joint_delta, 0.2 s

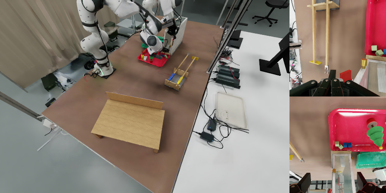R joints -9 10 30 -129 65 133 60, 492 -187 219, -3 76 -64, -100 -4 1, 88. L joints -26 24 -28 -99 45 131 15, 534 26 257, 46 0 -89, -89 2 -46, 0. Camera 846 -1158 864, -30 51 -81, 87 48 -2

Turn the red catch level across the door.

R500500500500500501500500 L493500505496506512492501
